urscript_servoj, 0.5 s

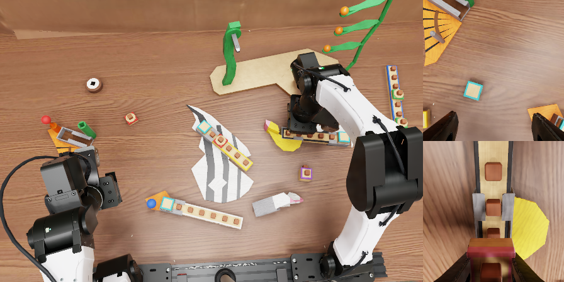R joints 8 116 86 -62 -3 106, 372 -203 72, 0 3 -100, -99 15 0, 30. L joints 13 48 44 -56 1 2, 213 294 178, 48 9 -87, 17 -98 -1, 58. Camera 44 46 888, 34 -2 -94, -6 -100 0
servoj([0.1452, 2.0172, 1.4989, -1.0905, -0.0514, 1.8543]) # right
rq_move(173) # right
servoj([0.2288, 0.8338, 0.7724, -0.9778, 0.0193, 0.0319]) # left
rq_move(98) # left

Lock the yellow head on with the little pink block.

servoj([0.1582, 2.0470, 1.5041, -1.0836, -0.0435, 1.8670]) # right
rq_move(255) # right
